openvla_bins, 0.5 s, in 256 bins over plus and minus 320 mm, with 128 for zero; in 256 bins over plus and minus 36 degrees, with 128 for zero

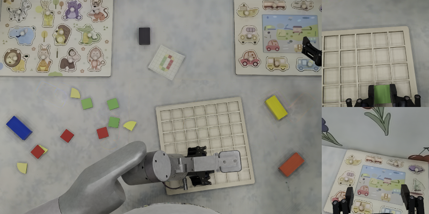R 352 -145 860, -20 -69 69, 97 -23 5, 71. L 114 143 974, 57 9 82, 12 97 -19, 23. Camera 1019, 0 -19 -98

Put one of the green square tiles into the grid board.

128 128 128 128 128 128 255 128 128 129 128 128 128 71
